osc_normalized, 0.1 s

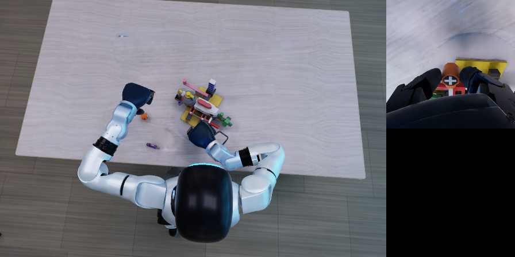R 217 -5 90, 23 -14 -96, 44 90 -3, 22, tips -16 75 127, -16 106 125, -51 51 54. L 298 211 191, -2 1 -100, 87 -50 -3, 26, tips 2 65 127, 3 98 131, 43 43 56. Camera 31 27 996, 23 1 -97, 3 -100 0

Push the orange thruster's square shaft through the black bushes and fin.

[0.001, 0.010, 0.010, 0.010, -0.005, 0.007, 1.00, 0.000, 0.000, 0.000, 0.000, 0.000, 0.000, 0.000, 0.000, 0.000, 0.000, 0.000, 0.000, 0.000, 0.000, 0.000, 0.31, 0.000, 0.000, 0.000, 0.000, 0.000, 0.000, 0.000, 0.000, 0.000]
